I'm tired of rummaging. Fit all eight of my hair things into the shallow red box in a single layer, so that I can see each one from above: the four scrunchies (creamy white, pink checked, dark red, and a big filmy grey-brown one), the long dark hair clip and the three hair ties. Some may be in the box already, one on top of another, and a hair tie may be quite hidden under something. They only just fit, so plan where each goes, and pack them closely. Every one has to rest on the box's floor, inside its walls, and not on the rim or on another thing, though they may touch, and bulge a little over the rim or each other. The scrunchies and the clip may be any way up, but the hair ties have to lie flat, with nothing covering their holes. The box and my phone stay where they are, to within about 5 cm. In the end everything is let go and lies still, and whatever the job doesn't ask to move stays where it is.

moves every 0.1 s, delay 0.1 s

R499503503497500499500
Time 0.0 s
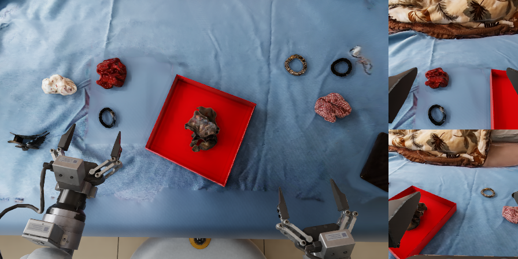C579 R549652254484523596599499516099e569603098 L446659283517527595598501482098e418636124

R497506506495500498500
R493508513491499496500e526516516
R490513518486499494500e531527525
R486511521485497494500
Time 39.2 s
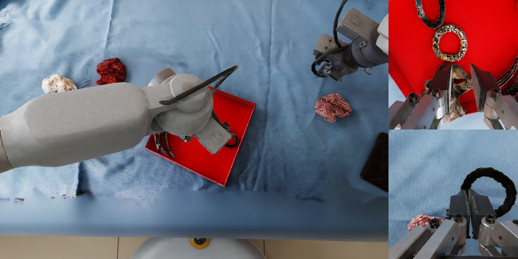C579 R578701325484598510552499585005e588563254 L497693287507600505431508428025e411589255

R473498491500492501495 L481500505499496499500
R474498491500492500495 L481499506499496499505
R470498489500490500495 L476499508499496499505
R463498487499488500495 L468500511499494500500
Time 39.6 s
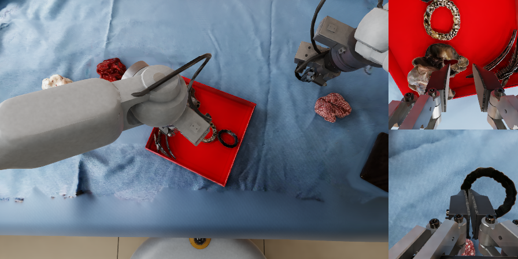C579 R566701321483598508540499592005e586560255 L487693290508600504436508423029e403590252

R475499491499492500495 L480499508499496500500
R475498492500491501495e496498501 L480498509500496499506
R471498489500489500495e495498501 L475498510499495499506
R462497487499488501495 L468499512499493499500
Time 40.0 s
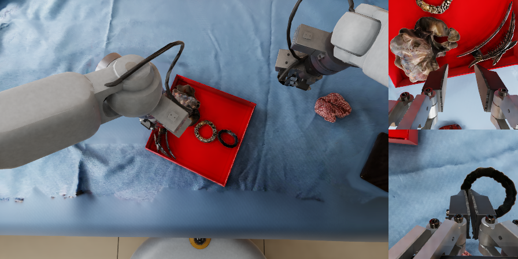C579 R555700318483598505527499596005e582558256 L477693293508600503441507419034e397589248

R473498491499492501495 L480499509500496500500
R476498492500492501495 L479499508500496500506
R471498490500490500495 L475499509499495499505e487503489
R462497487499488501496 L466499513499493499500e485503486
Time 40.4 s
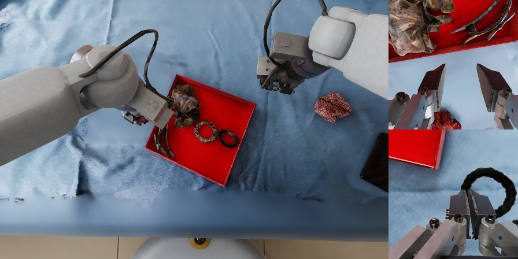C579 R544699314482598502514500599005e579556258 L467693297508600503447507415039e392588245

R474498491500492501495e498503501 L478500509500496500500
R477498492500492500495e501505500 L479500508500496500506
R470499488499490501496 L474499509499495499506
R461499485499488502496 L465499512499493499500
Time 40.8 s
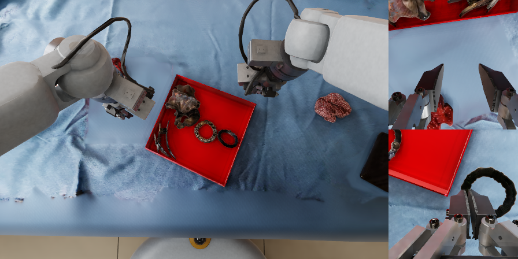C579 R532698311482598500500500600005e576556259 L457692301509600502453506412044e388588241

R474500489499492501496 L478499509499496500500
R476500490499492501496e497507502 L479499508499496500506
R471499489500489501496e496509502 L474499510499495499506
R462499487500489502496 L465499513499493500500
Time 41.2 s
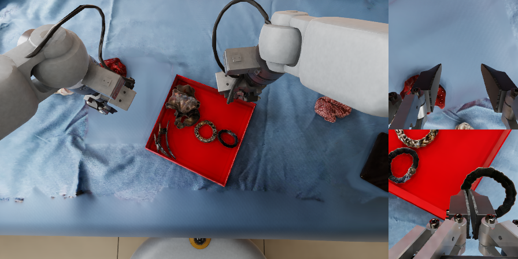C579 R521697308481598497485500599005e571557260 L446692304509600501459505409049e385587238

R474500489499492501496 L476499509500495500500
R481514491499494501496 L478498509500495499500
R483526493500494501496e496531503 L473499511499494499500
R487521493499496500496e502528501 L477500509500496500500
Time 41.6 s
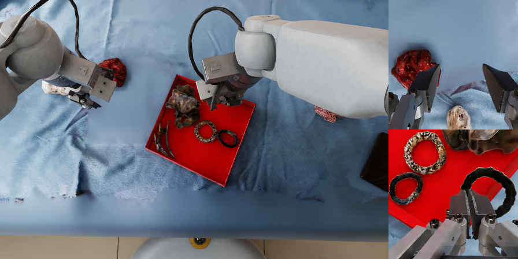C579 R510700305480598495473499596005e567561261 L435692308510600501467504406051e382587236

R494522497 L478499508500496500507
R500528504 L474499510499495500507
R501529500 L470499511499494500507
R502522499e504525498 L475499510500495500500
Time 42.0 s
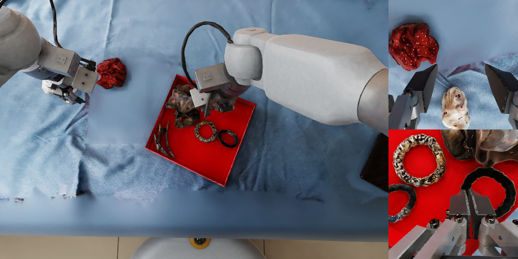C579 R507709303480598494472500596005e566571262 L425692312509600500473503404057e381586235

R501510502501500500514e509517497 L479498508500496499500
R500504500500501501513 L480498508499496499500
R499501500500500501510 L480499508499496500500
R500502499 L482499508500496500500
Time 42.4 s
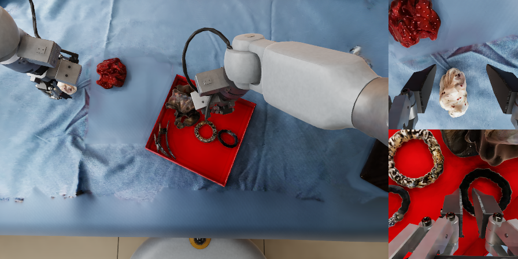C579 R508713304480598494471500596014e568576261 L418692315510599500478502402060e380586234

R502494499 L484499507500496500506
R504485500e514496498 L484499507499497500506
R505472502e520488497 L486499506499497499505
R502465502 L490499506
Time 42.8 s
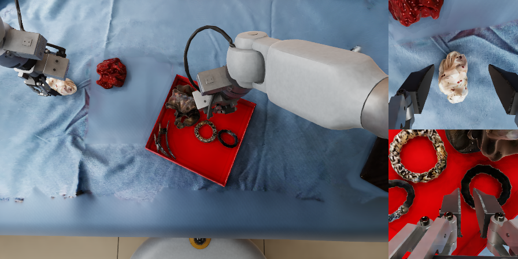C579 R509711304480598494471500596017e570576261 L410692317510600499483501401064e381586235

R501465501 L491500504500498500500
R501480500 L496500502
R500485499 L495500503
R500484498e509496497 L492500504500498500500
